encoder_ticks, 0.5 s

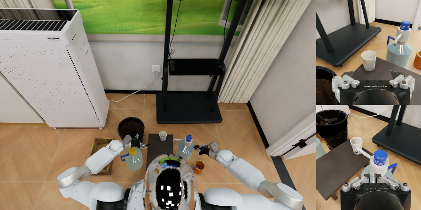R joints -40 16 -31 102 57 -14 -10, 467 -253 339, 54 47 -70, 66 -75 0, 12. L joints 37 -39 29 -83 -42 4 23, 530 115 300, 49 -69 -53, -82 -57 -1, 95. Camera -104 36 1549, 63 0 -78, 4 -100 2
1595,2232,1693,3207,2692,1892,1935,12,2469,1606,2380,1099,1566,2094,2306,95

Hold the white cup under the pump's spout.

1623,2245,1701,3240,2704,1826,1951,0,2458,1411,2389,1250,1607,2088,2216,95
